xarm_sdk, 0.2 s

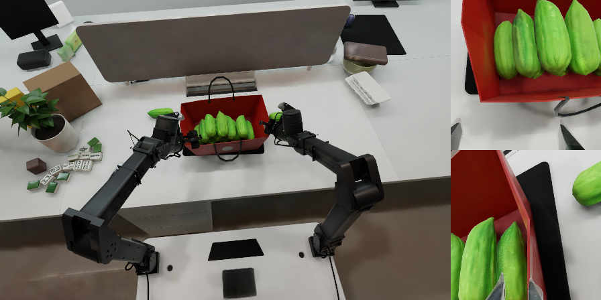R 463 -184 120, 73 29 -62, -14 -82 -55, 18. L 378 143 194, 58 -27 -77, -7 -96 28, 68. Camera -99 29 918, 50 -3 -86, -9 -100 -2
right.set_servo_cartesian([462.6, -184.2, 119.9, -138.2, -34.3, -36.1])
right.set_gripper_position(171)
left.set_servo_cartesian([377.7, 142.6, 193.6, 159.9, -35.2, 7.5])
left.set_gripper_position(660)

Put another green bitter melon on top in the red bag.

right.set_servo_cartesian([445.0, -195.3, 127.0, -141.6, -34.0, -33.3])
right.set_gripper_position(204)
left.set_servo_cartesian([356.5, 159.0, 204.7, 161.5, -46.6, 7.3])
left.set_gripper_position(678)
